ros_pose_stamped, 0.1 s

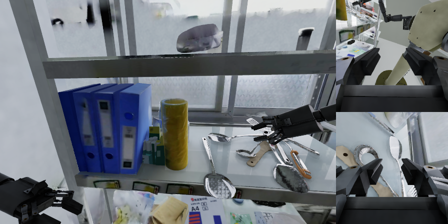R 681 -366 101, 59 54 -60, 74 -8 66, 40. L 363 269 37, -25 -95 -19, -92 17 36, 54. Base. Camera 106 1 403, 95 3 -32, 2 -100 -2
right_pose: {position: {x: 0.6814, y: -0.3659, z: 0.1012}, orientation: {x: 0.585, y: 0.677, z: 0.444, w: 0.054}}
right_gripper: {position: 0.0401}
left_pose: {position: {x: 0.3633, y: 0.2691, z: 0.0366}, orientation: {x: 0.577, y: -0.513, z: 0.286, w: 0.567}}
left_gripper: {position: 0.0544}
base: {forward: 0.0000, left: 0.0000, turn_left: 0.000}

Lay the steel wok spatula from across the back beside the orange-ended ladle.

right_gripper: {position: 0.0411}
left_pose: {position: {x: 0.3632, y: 0.2689, z: 0.0365}, orientation: {x: 0.577, y: -0.513, z: 0.286, w: 0.567}}
left_gripper: {position: 0.0551}
base: {forward: 0.0057, left: -0.0012, turn_left: 0.007}
